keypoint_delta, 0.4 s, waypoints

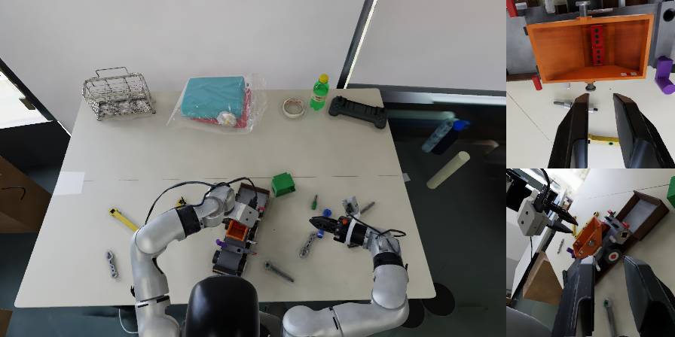R 173 835 295, -88 26 41, 45 74 49, 22. L -65 872 315, 4 100 4, -40 5 -91, 20. Camera 995, 1 88 48, 100 -1 0

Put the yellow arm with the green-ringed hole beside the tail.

R500500500502504502498497498 L422493472465499557526489535
